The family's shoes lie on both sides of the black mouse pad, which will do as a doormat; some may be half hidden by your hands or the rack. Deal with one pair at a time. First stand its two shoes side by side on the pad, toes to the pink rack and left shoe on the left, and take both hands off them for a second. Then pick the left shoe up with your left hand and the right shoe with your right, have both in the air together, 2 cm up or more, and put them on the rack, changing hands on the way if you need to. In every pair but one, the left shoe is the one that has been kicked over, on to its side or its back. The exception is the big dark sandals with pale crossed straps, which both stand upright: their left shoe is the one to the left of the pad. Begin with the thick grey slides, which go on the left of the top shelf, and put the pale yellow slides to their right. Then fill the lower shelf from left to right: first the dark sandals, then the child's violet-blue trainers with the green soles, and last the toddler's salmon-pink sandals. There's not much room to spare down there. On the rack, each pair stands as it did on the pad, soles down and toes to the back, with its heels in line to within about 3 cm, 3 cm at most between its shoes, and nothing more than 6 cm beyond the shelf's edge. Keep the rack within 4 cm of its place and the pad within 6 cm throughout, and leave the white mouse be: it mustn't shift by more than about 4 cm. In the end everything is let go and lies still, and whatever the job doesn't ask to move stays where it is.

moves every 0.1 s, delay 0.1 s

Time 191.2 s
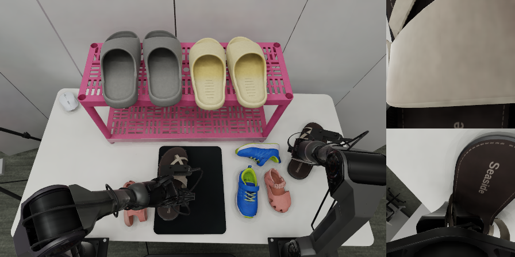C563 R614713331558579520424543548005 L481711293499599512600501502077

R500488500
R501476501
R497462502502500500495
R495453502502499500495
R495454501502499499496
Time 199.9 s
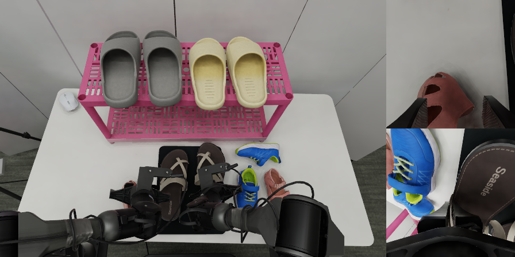C563 R524705303532579552410543491004 L458690298472581552595532502041

R495521495497493503496
R495520497498497503496
R496520498
R498515499
R498510499
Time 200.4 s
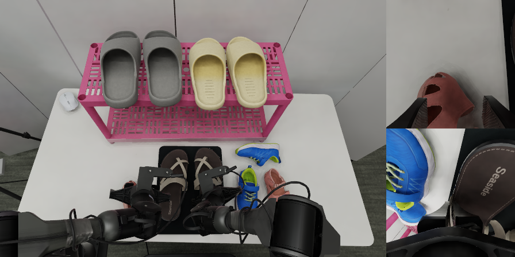C563 R523710302527580553410541483004 L458690298472581552595532502041

R499507498
R499506498
R499506498
R499507498
R499505499499500501528
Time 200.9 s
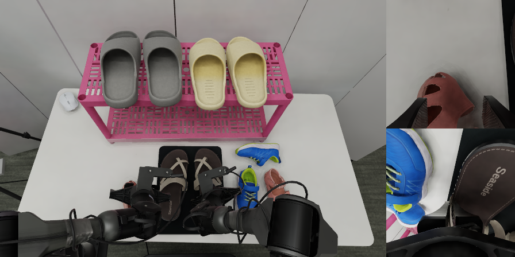C563 R523711302527581553410541484004 L458690298472581552595532502041

R499504499500500501528
R500503499500500500518
R501502499
R501501499
hold
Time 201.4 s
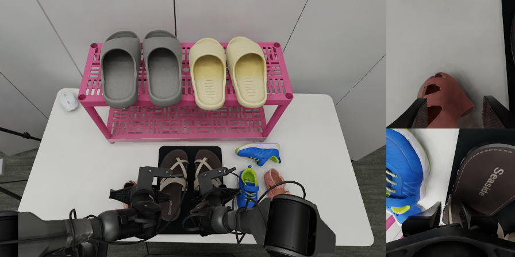C563 R523712302527581553410540484031 L458690298472581552595532502041

hold
R501501500
hold
R498490493
R494479486
R492467483500498499500
R491458483501497498500
R493459486501496498500
R500462497502491494500
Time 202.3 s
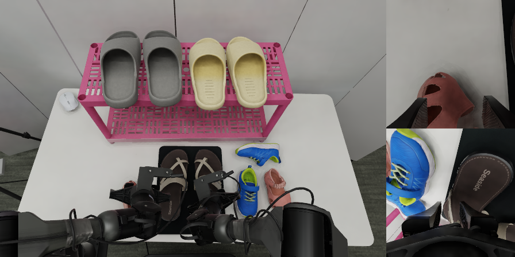C563 R520703296526580553412543479031 L458690298472581552595532502041

R506464508502486491500
R510468516503482488500
R512471521504480486500
R514475523505480485500
R514476524505481484500
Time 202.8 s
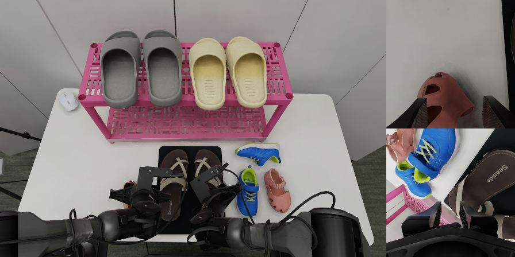C563 R523692300524575561428556459031 L458690298472581552595532502041

R514477524505481484505
R514477523505481484505
R514477523506482484500
R513477522506482484500
R513476521506482484500
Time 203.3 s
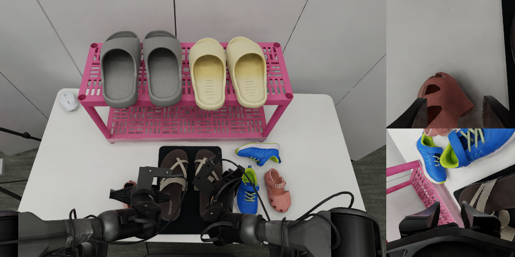C563 R527686307522568570453570446035 L458690298472581552595532502041

R513475520506482484500
R512475519506482483500
R511476518506483483500
R510476517506483483500
R509476516506483484500
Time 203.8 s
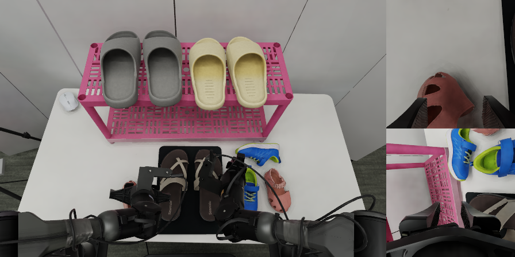C563 R532679314517559578487580442035 L458690298472581552595532502041

R507477514506484486500 L507502499501502502500
R506479512506485487500 L514504498502504505500
R505481510505486488500 L523508496503506508500
R504481510505487488500 L527511495504508511500
R504482509505488489500 L529512496505509511500
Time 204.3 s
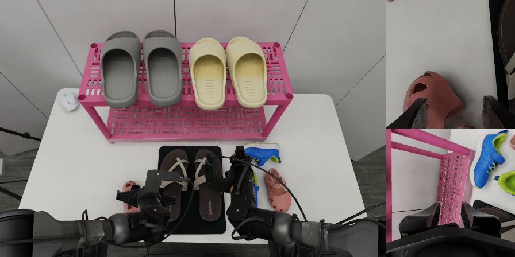C563 R535671318511551585520583448035 L465692296471578555593537497041

R503484507504490491500 L526511497505509511500
R502486506504492493500 L522509498504508510500
R502489505503495496500 L515507499504505508500
R502490504503496497500 L512506500503505507500
R502491504502496498500 L510506502503504506500
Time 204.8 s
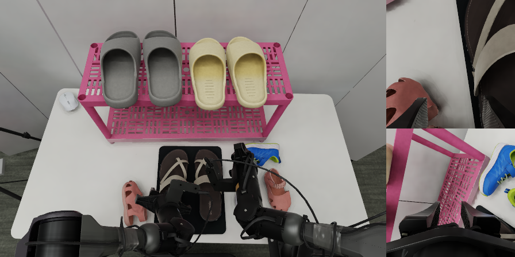C563 R536668320507547588535581454035 L474696295468573561588547490041

R502491504502496498500 L509506502503504506500
R501491504502497498500 L508505502503504505500
R501491503502497498500 L507505502503504505500
R502491503502497499500 L507505502503504505500
R502491503502497499500 L507505502503504505500
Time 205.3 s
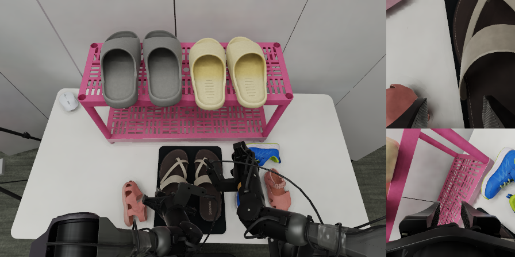C563 R536667321505546588540580456035 L477698295468570563586550488041

R501492503 L505504501503503505500
R501493503 L502502501502502504500
R501494502 L500501501502502503500
R501494502
R501494502
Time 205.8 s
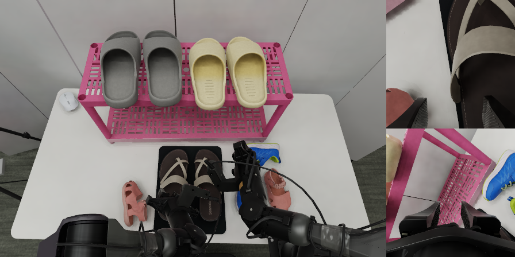C563 R536666321504546589543579457035 L479699295467569565584553487041

R500494502
R500496502
R500497501
R500498501
hold
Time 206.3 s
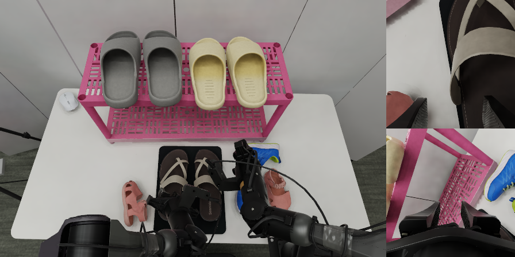C563 R536665321503545589542580458035 L479699296467567566583554486041

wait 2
R499499500 L495507508500502500500
L492513516500504500500
L491518520499504500500
L492520521499503499500
L494518518
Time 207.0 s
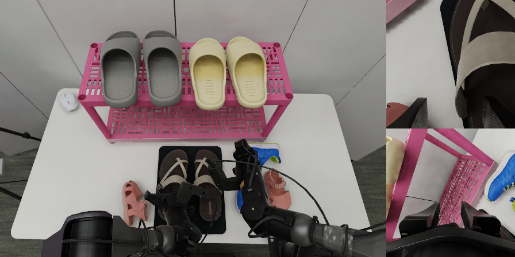C563 R537665321503545589542580458035 L476703301469566568581556484041

L496516514
L497513511
L497512509
L498508506
L499506503
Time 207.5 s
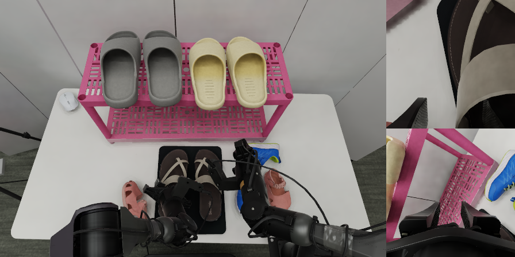C563 R536665322503545589542581458035 L475707306470566569581555483041

L500504501
L499504500
L499503500
L500503500
L500503500498500499460
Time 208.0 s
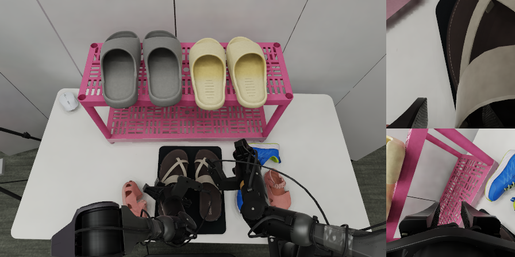C563 R536665322503545589542581458035 L475708306470566568582555483041

L500502500499500500460
L500501500499500500475
L499500500500500500494
L499488500500500500495
L499476500500500500495
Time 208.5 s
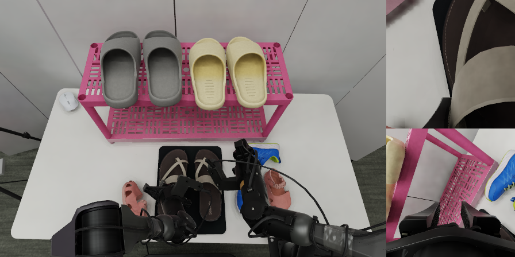C563 R536665322503545589542581458035 L475708306470567568582554482005

L498463503
L497454506502499501496
L497458508502498501496
L493464518503498503496
L489468528504498504496
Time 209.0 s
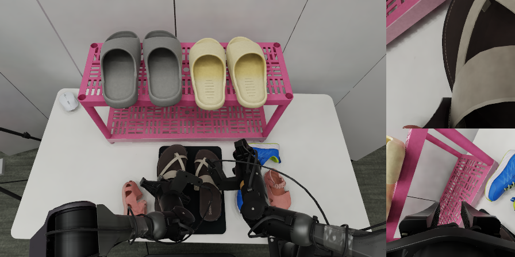C563 R536665322503545589542581458035 L474697307470567567580556480005

L486470534505498505496
L484473538506499506496
L483476540506500507496
L481478540507500508496
L479481540507500508496
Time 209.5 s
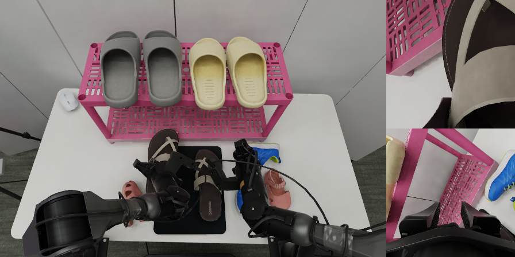C563 R536665322503545589542581458035 L466691320462562568575564483005

L477483540507499509496
L477486540506499509496
L476487539506500508496
L476487538505500507496
L484488530504501504496
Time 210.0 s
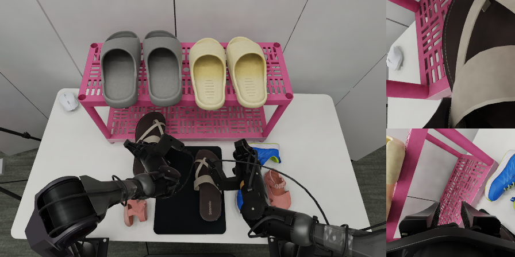C563 R536665322503545589542581458035 L454688336454553571566574488005

R493506496500498497500 L484490530503501502496
R486512493499495495500 L482490533502501501496
R487512494498496495500 L487491528
R482518491498494493500 L487491525
R476523487497491490500 L488491524502500500496
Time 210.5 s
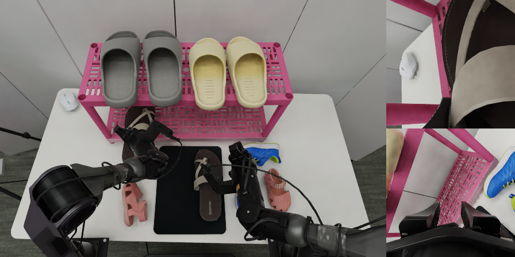C563 R532668320501546589548578459035 L445687346452552571564576487005

R478521487497492491500 L492491521
R477522486498492491500 L492491521501500498496
R475525483498491490500 L493491522501500497496
R474527481498490489500 L493492523500500496496
R475527479498490490500 L492492523501500495496
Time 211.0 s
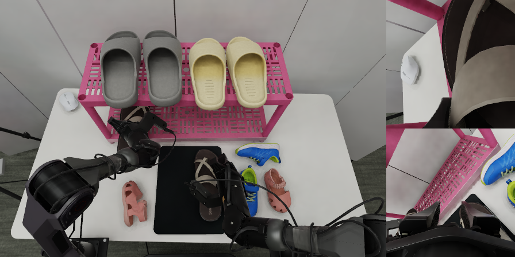C563 R523676314496550587562569463035 L440687352452554569565575486005

R476527477498490490500 L491491523501500495496
R477526477499490490500 L490491522501499494496
R478528476499490489500 L491491522501499494496
R480527476499490489500 L492492520501498494496
R483524478500491490500 L494493518501499494496
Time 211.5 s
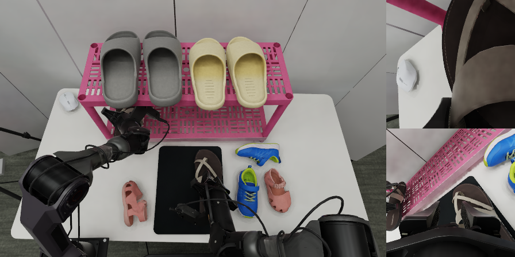C563 R512687304490553584577558473035 L435687360455559567569571485005

R489519484500494493500 L496493515501499495496
R492516488500495493500 L497492514501499496496
R494515490500496494500 L498491513502499496496
R494514491500496494500 L498491512502499496496
R496513492500496495500 L499491511502500496496
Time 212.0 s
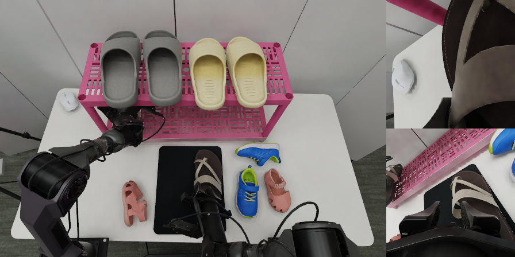C563 R507693298487554583584551480035 L432688363456562565572567485005

R497512493500496496500 L500491511503500497496
R497511494500497496500 L501490510503500497496
R496511494500497496500 L501490510503500497496
R495510494500496497500 L501490511503500497496
R496510494500496497500 L501490510503500497496
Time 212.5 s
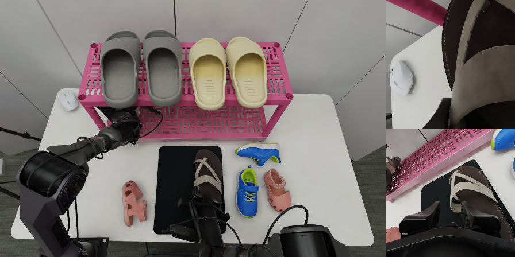C563 R506697296487555583587547483035 L431688365457563565574566485005

R497508496500497497500 L502490509503500497496
R498506497 L503490507503500497496
R498504498 L503490507503500498496
R499504498 L503490507503500498496
R499504498 L503489507503500498496
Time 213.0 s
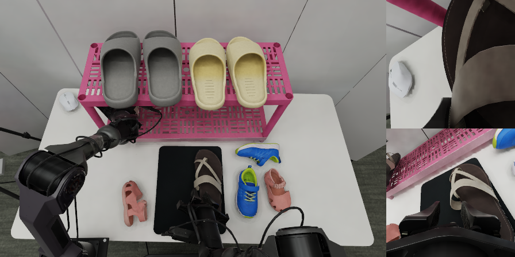C563 R505698295486555583588545485035 L430688366458564565575565485005

R499504498 L503491505
R499504498 L502494503
R499503499 L501496501
L501496501
L501497501
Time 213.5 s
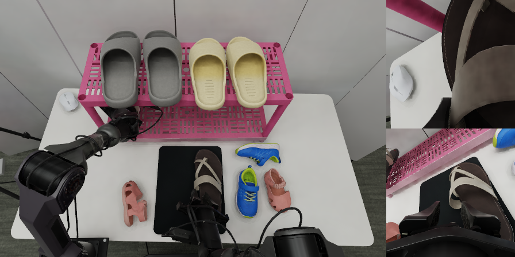C563 R505699295486555582588544485035 L431687367459563565575564486005

L500497501
L500498500
hold
hold
hold
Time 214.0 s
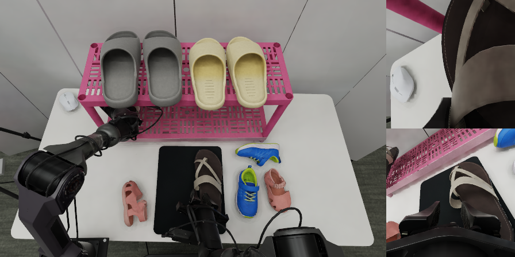C563 R505699295486555582589544486035 L431686368459563566576564486005

hold
R500505510500503500500
R500511520500505500500
R498514526500505501500
R497514528500504502500
R497512523500502502500
R497511520
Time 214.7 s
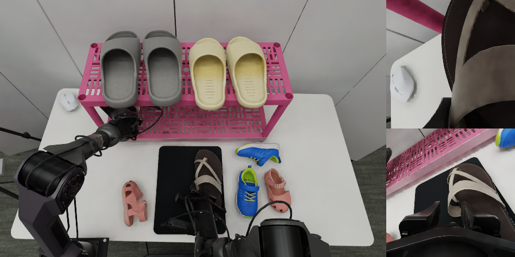C563 R504704302489555583589543483035 L431686368459563566576564486005

R497508515
R497507513
R499504509
R500501505
R500500503
